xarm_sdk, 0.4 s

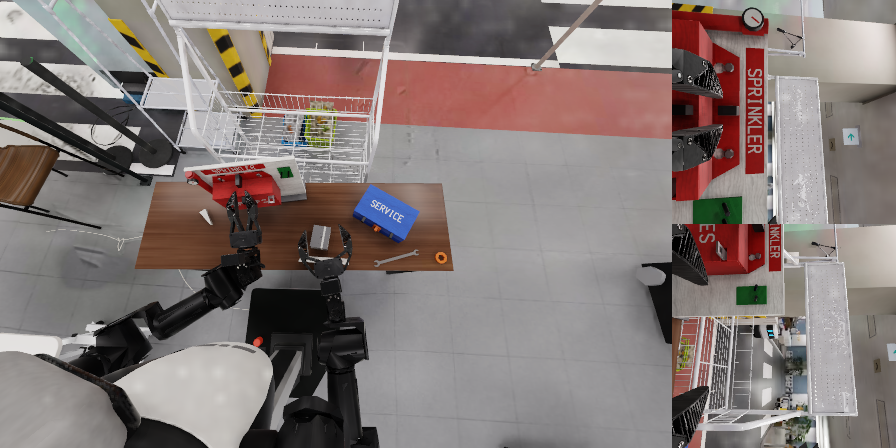R 406 -207 246, 98 20 1, 20 -98 0, 98. L 489 48 246, 95 15 26, 15 -99 0, 29. Camera 240 -253 854, 26 0 -97, 2 -100 0
right.set_servo_cartesian([406.5, -206.8, 245.9, -12.7, -89.2, -155.8])
right.set_gripper_position(850)
left.set_servo_cartesian([488.8, 47.6, 246.3, 0.1, -74.9, -171.5])
left.set_gripper_position(250)

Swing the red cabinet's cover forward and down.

left.set_servo_cartesian([473.1, 54.7, 248.6, -2.0, -75.3, -170.0])
left.set_gripper_position(249)
